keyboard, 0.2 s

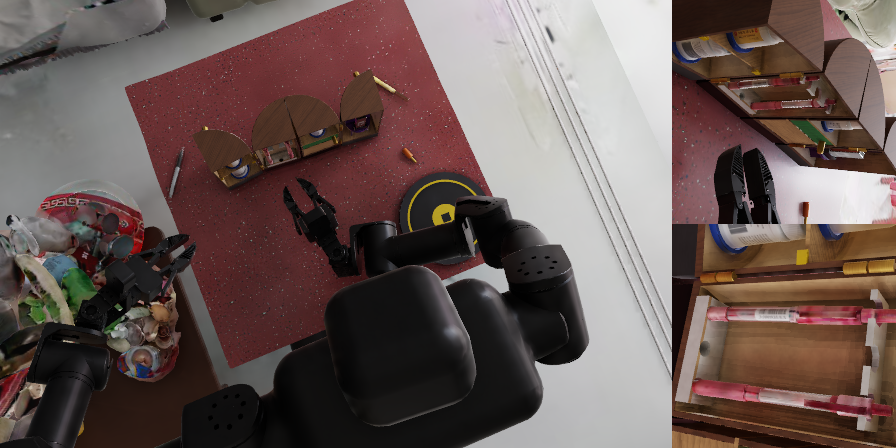R -101 1273 260, -50 38 78, 84 -2 55, 29. L -316 1126 108, 61 47 64, 72 0 -69, 17. Camera 1349, 0 99 13, 100 0 0

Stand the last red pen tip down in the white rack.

R> d23 s17 k6 q1 l6 L> x1
